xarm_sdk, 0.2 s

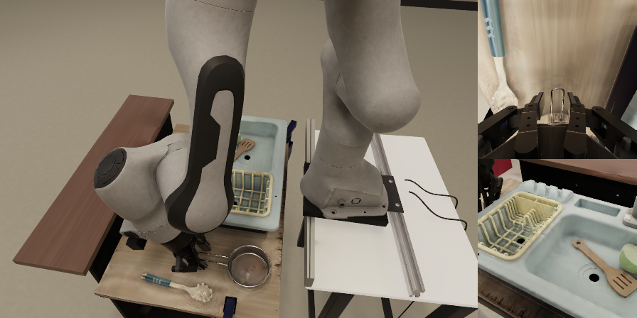R 283 238 38, -34 -11 -93, 0 -99 11, 32. Camera 156 559 688, 10 -69 -71, -99 -16 1
arm.set_servo_cartesian([283.2, 238.3, 37.7, 173.1, 19.9, -2.3])
arm.set_gripper_position(325)

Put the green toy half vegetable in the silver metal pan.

arm.set_servo_cartesian([283.1, 238.3, 38.0, 173.1, 19.9, -2.3])
arm.set_gripper_position(323)
